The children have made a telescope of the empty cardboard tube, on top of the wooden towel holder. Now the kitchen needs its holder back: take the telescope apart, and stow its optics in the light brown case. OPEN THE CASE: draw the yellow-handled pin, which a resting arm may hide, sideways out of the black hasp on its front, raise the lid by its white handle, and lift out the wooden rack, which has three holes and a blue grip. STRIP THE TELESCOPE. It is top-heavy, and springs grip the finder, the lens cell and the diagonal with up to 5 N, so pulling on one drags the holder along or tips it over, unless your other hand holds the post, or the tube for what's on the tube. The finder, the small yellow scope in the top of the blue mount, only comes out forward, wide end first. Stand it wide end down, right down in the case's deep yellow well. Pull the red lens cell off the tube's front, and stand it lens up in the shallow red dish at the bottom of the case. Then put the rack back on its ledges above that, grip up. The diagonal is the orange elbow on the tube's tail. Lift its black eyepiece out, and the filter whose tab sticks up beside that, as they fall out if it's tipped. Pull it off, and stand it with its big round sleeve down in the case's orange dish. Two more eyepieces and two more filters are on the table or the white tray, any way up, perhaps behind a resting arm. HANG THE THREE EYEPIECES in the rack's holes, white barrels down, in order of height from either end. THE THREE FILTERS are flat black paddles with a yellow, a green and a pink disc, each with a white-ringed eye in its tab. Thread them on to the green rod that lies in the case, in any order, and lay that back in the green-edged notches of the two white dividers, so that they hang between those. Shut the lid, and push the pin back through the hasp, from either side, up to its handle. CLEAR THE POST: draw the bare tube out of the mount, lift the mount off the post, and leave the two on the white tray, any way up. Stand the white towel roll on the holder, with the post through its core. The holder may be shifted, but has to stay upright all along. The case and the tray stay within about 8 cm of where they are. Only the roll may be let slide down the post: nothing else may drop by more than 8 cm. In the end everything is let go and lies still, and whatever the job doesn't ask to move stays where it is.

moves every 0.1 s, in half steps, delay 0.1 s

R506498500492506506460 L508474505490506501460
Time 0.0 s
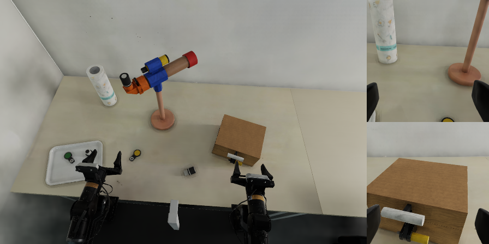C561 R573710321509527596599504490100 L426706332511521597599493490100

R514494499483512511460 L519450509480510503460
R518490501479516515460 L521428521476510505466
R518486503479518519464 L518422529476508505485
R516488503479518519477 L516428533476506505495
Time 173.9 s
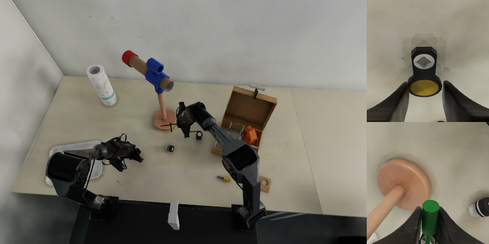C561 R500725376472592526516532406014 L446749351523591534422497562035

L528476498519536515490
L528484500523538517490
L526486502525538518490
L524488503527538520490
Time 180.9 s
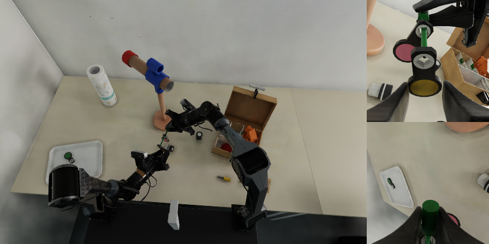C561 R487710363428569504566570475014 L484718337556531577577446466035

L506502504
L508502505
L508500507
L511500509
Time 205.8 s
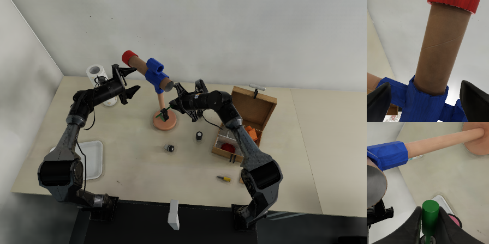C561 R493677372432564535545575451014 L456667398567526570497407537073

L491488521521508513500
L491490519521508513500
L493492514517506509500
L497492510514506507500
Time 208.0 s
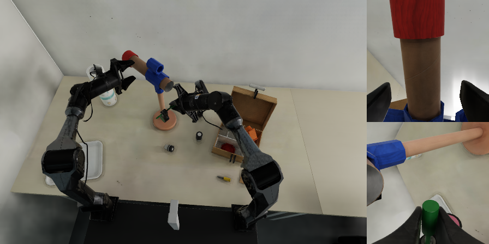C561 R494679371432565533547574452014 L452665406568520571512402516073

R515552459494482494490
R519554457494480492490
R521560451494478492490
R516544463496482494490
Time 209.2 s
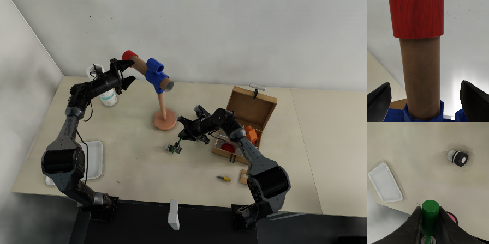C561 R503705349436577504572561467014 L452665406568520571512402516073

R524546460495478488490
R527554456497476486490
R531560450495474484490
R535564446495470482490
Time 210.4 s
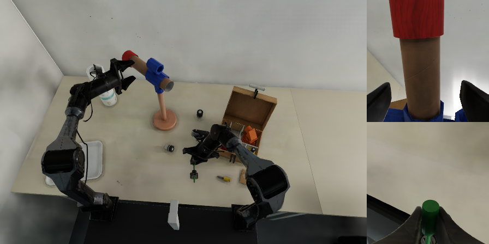C561 R516728328462590479592540505014 L452665406568520571512402516073

R551548453500456472490
R552540459502456472490
R552534463504456472490
R550526471506458472490
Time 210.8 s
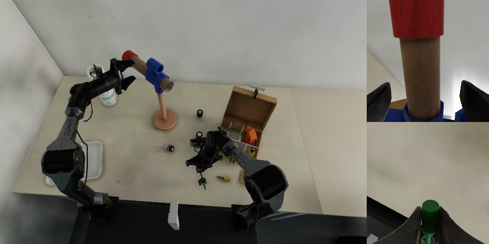C561 R523734321481595474592526528014 L452665406568520571512402516073

R551518477508458473490
R551510485510458473490
R553506487512458475490
R554500493512458475490
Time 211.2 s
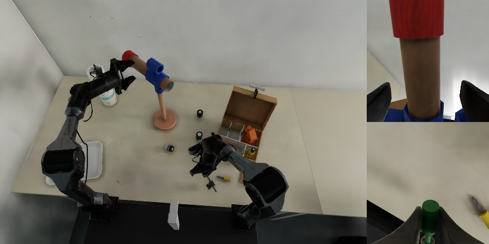C561 R530736318499598478586512550014 L452665406568520571512402516073

R554496497514458475490
R552488503516456475490
R553484507517456477490
R553478513517458477490
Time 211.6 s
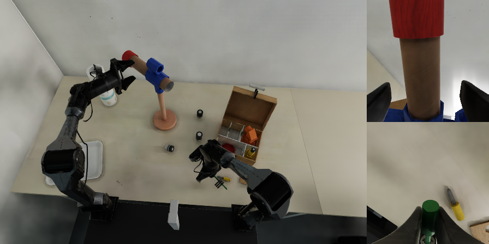C561 R538735318515598490572497570014 L452665406568520571512402516073

R553474519519458477490
R554470527521458479490
R554466533521458481490
R555460545523458481490
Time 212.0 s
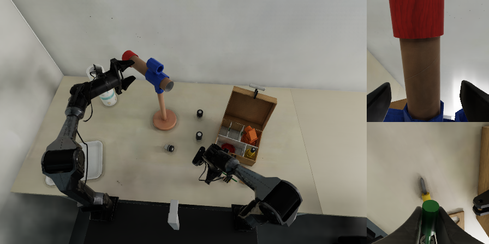C561 R545730322525597506552481583014 L452665406568520571512402516073

R553456555523460483490
R548456565521464485490
R545458573519468489490
R537460574519472491490
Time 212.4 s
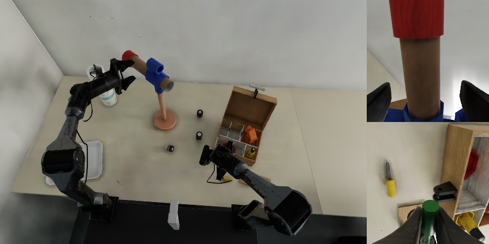C561 R553723329529593523531468590014 L452665406568520571512402516073

R527464582518478495490
R522468589514484495490
R520472593510488497490
R514484569506492498490
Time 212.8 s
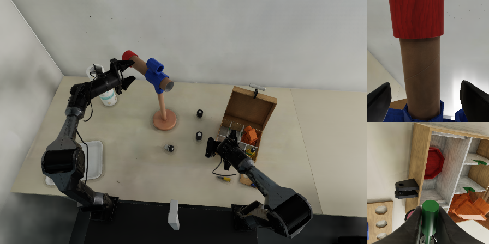C561 R557717342528590533521460589014 L452665406568520571512402516073

R510494569502498498490
R509504578500504498490
R508506592498508500490
R504506568
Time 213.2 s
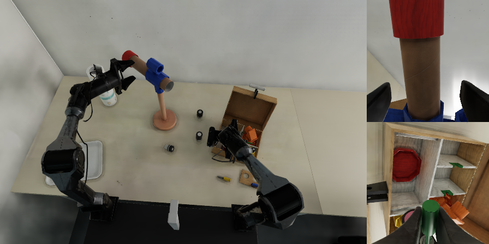C561 R559716353529589534520459589014 L452665406568520571512402516073

R500512564496508502490
R500518564492512502490
R500520564492516502490
R503518552492516502490
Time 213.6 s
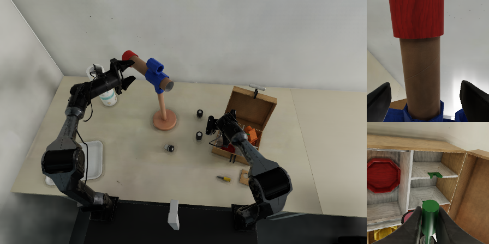C561 R559718365529590532524461589014 L452665406568520571512402516073

R504516538492512500490
R504514530492510500490
R504514526494510500490
R503512522494508500490
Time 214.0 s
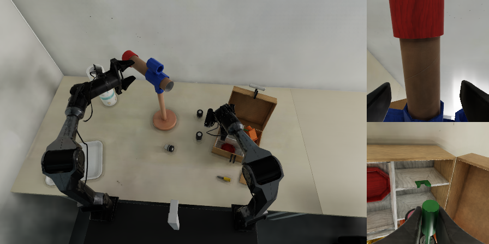C561 R558720372530592527529464589014 L452665406568520571512402516073

R503512520496508502490
R503510518496508502490
R503512518496508500490
R503512518494508500490
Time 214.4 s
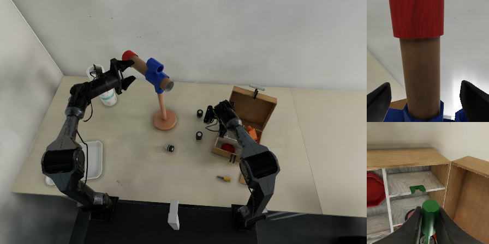C561 R558721375529592525532466588014 L452665406568520571512402516073

R505510512496506500490
R506508506496506500490
R506506502
R504506502
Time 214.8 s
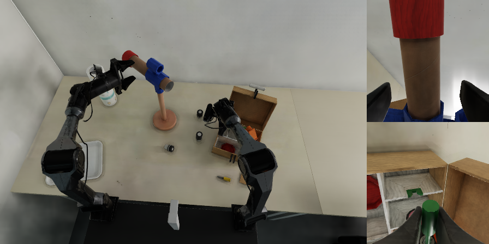C561 R558721377530593523534467588014 L452665406568520571512402516073

R504506502
R504504502
R504504502
hold
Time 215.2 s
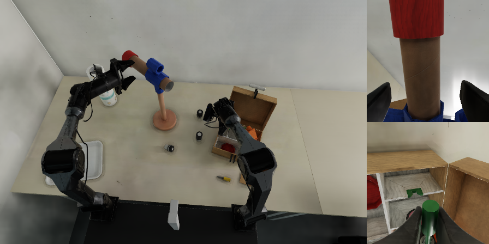C561 R558722377530593522535468588014 L452665406568520571512402516073

hold
hold
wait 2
R502518500494500498490
R502536500488500499490
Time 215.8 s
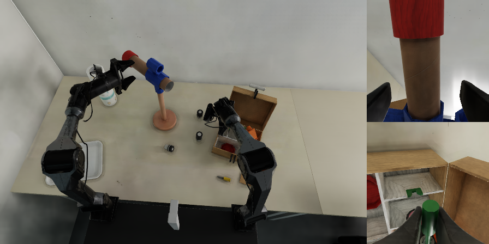C561 R559722377530593521535468588014 L452665406568520571512402516073

R502554498482500499490
R502560498482500499490
R500542498488500499490
R500532498492498498490
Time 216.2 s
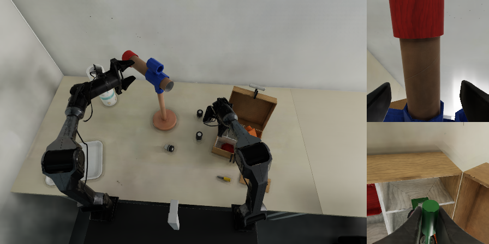C561 R559731377531594513536476590014 L452665406568520571512402516073

R498530500494498498490
R498522500
R498520502
R498518504
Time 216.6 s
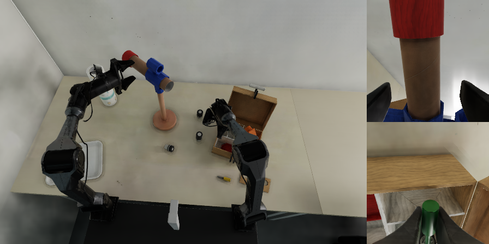C561 R559735376532594509536479591014 L452665406568520571512402516073

R498514504
R498510502
R500506500
R500506498
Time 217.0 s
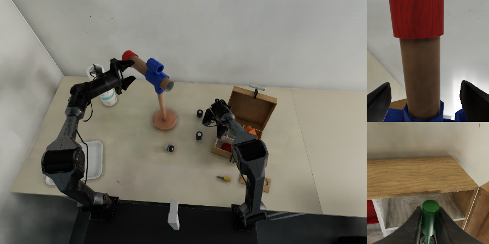C561 R559737377532594509536479591014 L452665406568520571512402516073

R494506500
R488506503
R488504503
R490504505
R492506504
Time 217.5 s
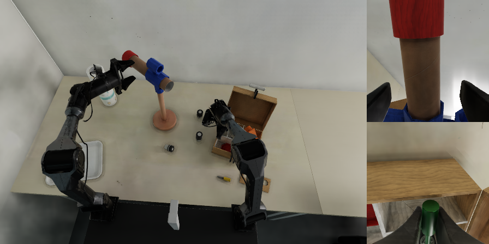C561 R559738377532594508536480591014 L452665406568520571512402516073

R494506506
R494508504
R496512502
R498512502
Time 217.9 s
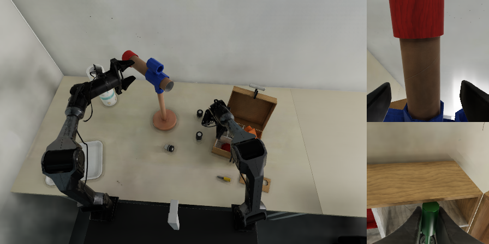C561 R558739377532594508536480591014 L452665406568520571512402516073

R498510500
R498508498
R498504498
hold
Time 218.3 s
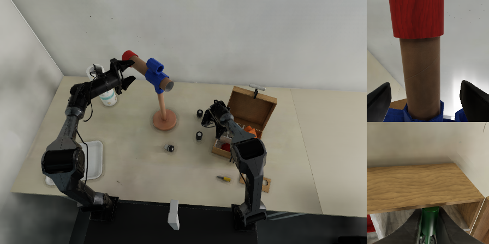C561 R558740377531595509536480591014 L452665406568520571512402516073

hold
hold
hold
hold
hold
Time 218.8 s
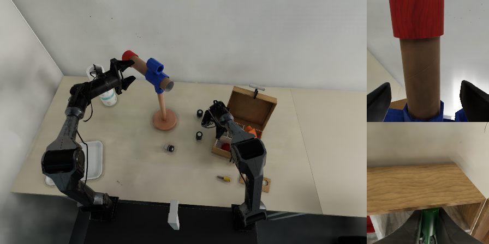C561 R558740377532594509536479591014 L452665406568520571512402516073

hold
hold
R500500500500500500516
R500500500500500500516
R500500500500500500512
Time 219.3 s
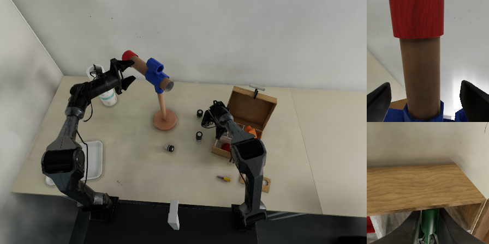C561 R558740377532594509535479591023 L452665406568520571512402516073

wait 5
R490472499502500502500
R480446495506500502500
R458432503513500511500
R439428512517502523500
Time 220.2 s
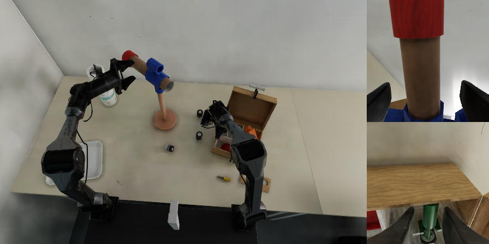C561 R556737377532594511535478591029 L452665406568520571512402516073

R441442514516502525500
R435448516516502529531
R429448518518502531531
R437454520518502527517
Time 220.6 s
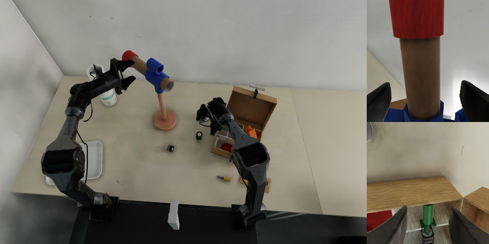C561 R548728378520596518539475589050 L452665406568520571512402516073

R433446522520500531500
R431440522522502533500
R435442520520502531500
R433436518520500531500
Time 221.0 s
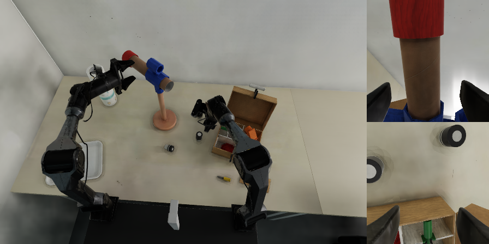C561 R538721381506596527543473586059 L452665406568520571512402516073

R431432518520500533500
R437434518520500531500
R435428516520500533500
R435422514520500535500
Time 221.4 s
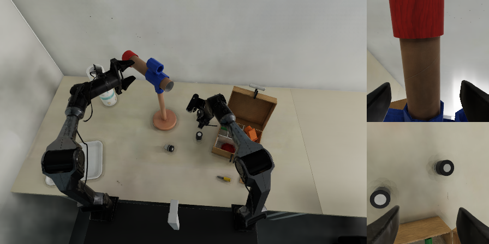C561 R529713383492593535547473584059 L452665406568520571512402516073

R439424512518500533500
R439418512520500533500
R438414510520500533500
R440416508520500533500
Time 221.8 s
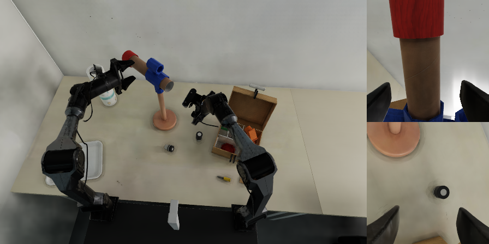C561 R520704384478588543552474581059 L452665406568520571512402516073

R442410506518500535500
R444408503518500535500
R448408501518500533500
R448404497520498533500
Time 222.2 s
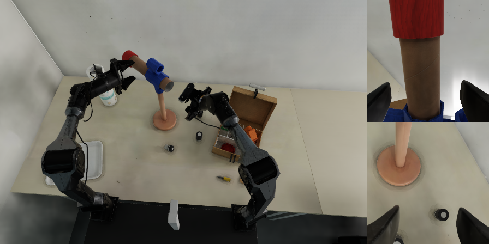C561 R512693384465579549556476579059 L452665406568520571512402516073

R450400495518498535500
R452398495518500535500
R455396493518500535500
R457394491518498535500
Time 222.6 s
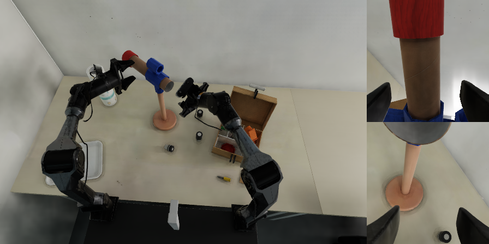C561 R505680383453569555559479578059 L452665406568520571512402516073

R459396490518498535500
R456394497516500537500
R454394503516500537500
R458402505516500535500
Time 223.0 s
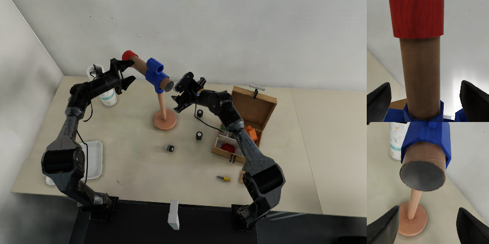C561 R498667383442556559562484576059 L452665406568520571512402516073

R459414515512502535500
R461430520510504531500
R463442524508504528500
R469452522505502524500
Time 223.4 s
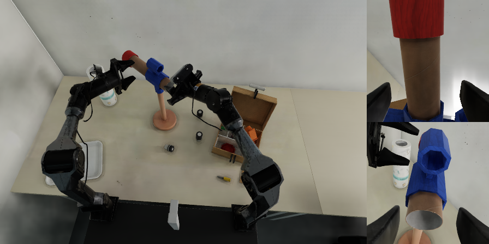C561 R492655385435542563566489575059 L452665406568520571512402516073

R475460518505502520500
R479464515505502518500
R481468513505502516500
R483470513503502514500
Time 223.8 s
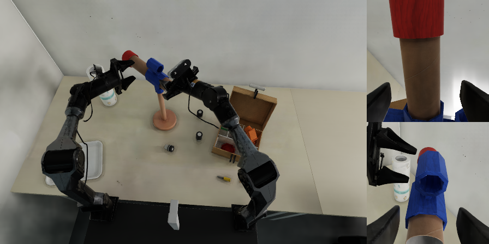C561 R488651387432535565567494574059 L452665406568520571512402516073

R485472511503500514500
R487472511503500514500
R487472511505502514500
R491474509505502510500
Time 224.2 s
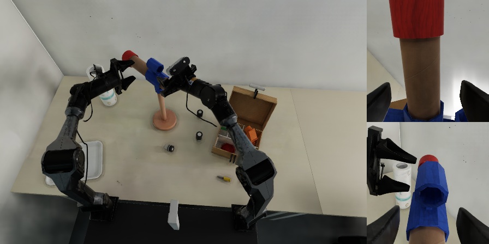C561 R486649389431532565568497574059 L452665406568520571512402516073

R492478506504500508500
R496482504502500506500
R498484502
R496486502
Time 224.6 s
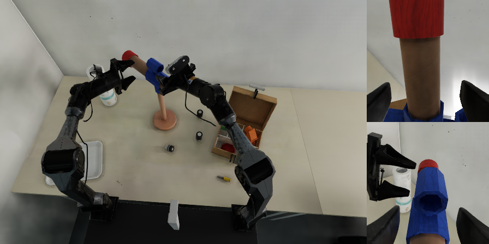C561 R485648390431530565568498573059 L452665406568520571512402516073

R496486502
R498488502
R500492500
hold
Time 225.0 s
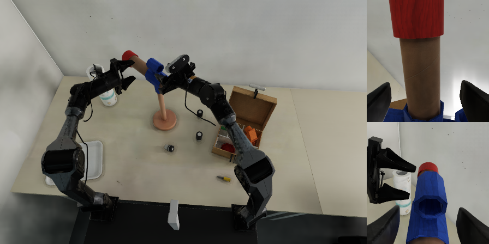C561 R485647390430529566568498573059 L452665406568520571512402516073

hold
hold
hold
R481504519 L513506513500498500500
R464510538 L526514526500494500500
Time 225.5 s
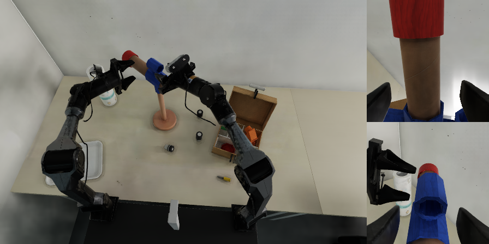C561 R485646390430528566568499573059 L452665406568520571512402516073

R459516545 L537516540
R462524538 L539518550
R477522521 L531514546
R490514507 L522512539
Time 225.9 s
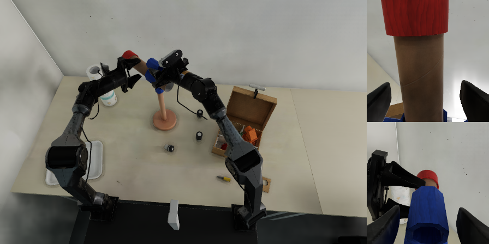C561 R478648397430527566569500573059 L458666410567520571513402516073

R498506500500498496491 L512508525
R502502498500498496491 L505508516
R502504498500498496495 L503506510
R500506498 L501506510
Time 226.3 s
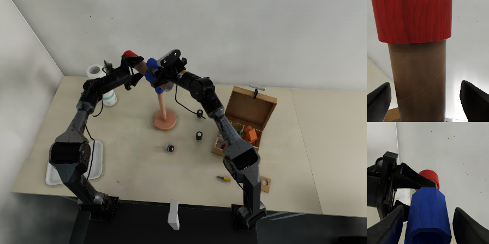C561 R477648398430527566568500573051 L461667413567520571513402515073

R500506498 L501506510
R500504498 L501506510
L502506506500498498490
L502504504500500498490
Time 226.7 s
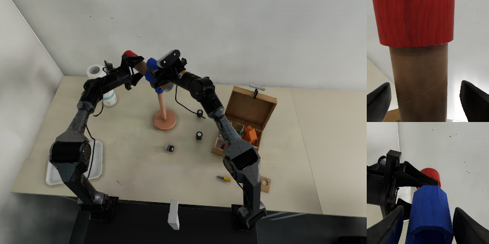C561 R477649397430528565568500574051 L461667414566520572513402516071

L500502502500500500495
hold
hold
hold
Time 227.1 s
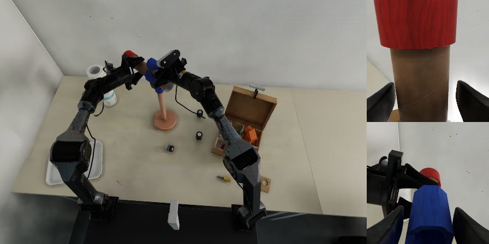C561 R477649397429528565568499574051 L461668414566520572511402516064

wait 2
R500502500500500500460
R500502500500500500460
R500500500500500500463
R500500500500500500462
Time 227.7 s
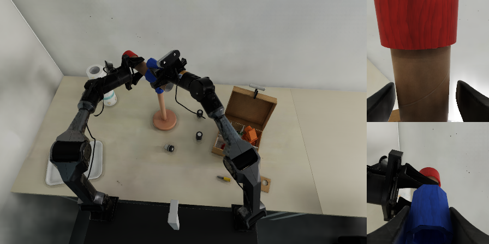C561 R477649397430528565568499574039 L461668414566520572512402516064

R500500500500500500462
L500498500502500500460
L500498500502500500460
L500498500500500498460
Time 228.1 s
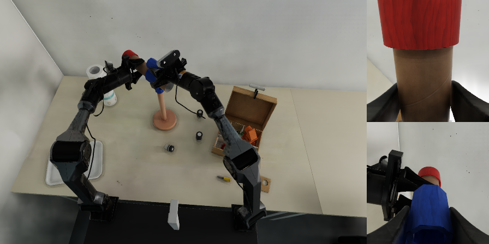C561 R477649397430528565568499574039 L461668414566520572512402516050

L500498500500500498460
L500498500500500498460
hold
hold
hold
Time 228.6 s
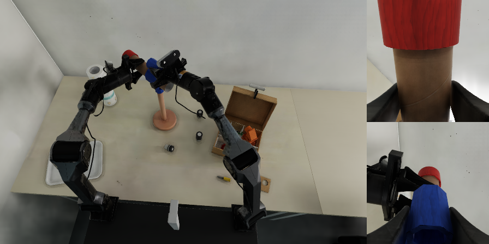C561 R477649397430528565568499574039 L461668414566520572512402516050

hold
L481500515
L464502532
L447502547
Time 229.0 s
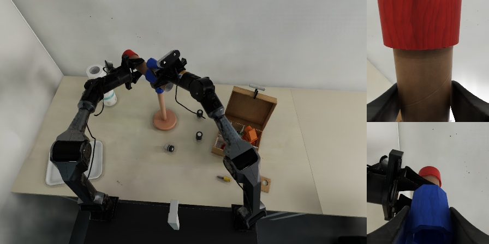C561 R477649397430528565568499574039 L460668415567519572512402515050

L437502554
L437502554
L443502550
L464502530
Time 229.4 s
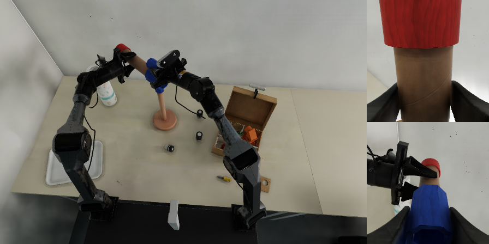C561 R477649397430528565568498574039 L450668425565519573511402515050

L471500522
L475498520
L477496519
L479498515
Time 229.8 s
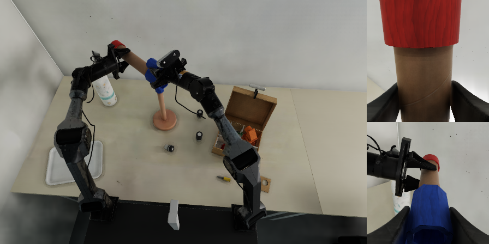C561 R477649397430528565568498574039 L444669431565519573511402516050

L481500511500502502490
L487500509
L490498507
L490496507
